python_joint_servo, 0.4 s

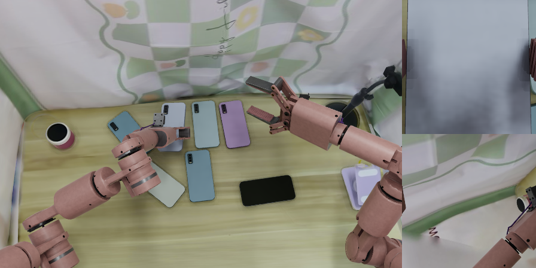R joints -66 96 118 -123 57 94 66, 486 -102 327, 55 79 -28, -30 -12 -95, 79. L joints -125 -109 133 -85 3 92 -63, 510 81 58, 44 -18 -88, -6 -98 18, 71. Camera 144 -2 1015, 35 0 -94, 0 -100 0
right.servo_j([-1.143, 1.668, 2.055, -2.153, 0.992, 1.641, 1.152])
right.gripper.move(0.079)
left.servo_j([-2.177, -1.899, 2.326, -1.483, 0.045, 1.611, -1.093])
left.gripper.move(0.071)

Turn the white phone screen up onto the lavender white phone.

right.servo_j([-1.198, 1.685, 1.983, -2.003, 1.013, 1.510, 0.974])
right.gripper.move(0.081)
left.servo_j([-1.996, -1.837, 2.097, -1.900, -0.127, 1.542, -1.092])
left.gripper.move(0.055)
